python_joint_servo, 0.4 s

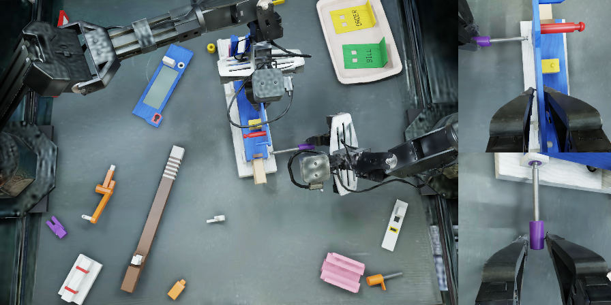R joints 17 -6 58 -69 32 64, 15 -163 37, 36 50 -79, 88 10 46, 15. L joints 20 45 -41 -29 94 103, 89 -59 102, -49 -4 -87, -11 99 2, 4. Camera -199 8 874, 24 0 -97, -4 -100 -1
right.servo_j([0.304, -0.103, 1.015, -1.210, 0.553, 1.116])
right.gripper.move(0.015)
left.servo_j([0.352, 0.784, -0.721, -0.501, 1.634, 1.797])
left.gripper.move(0.004)

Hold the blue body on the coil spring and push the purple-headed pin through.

right.servo_j([0.152, -0.150, 0.997, -0.929, 0.367, 0.783])
right.gripper.move(0.000)
left.gripper.move(0.000)
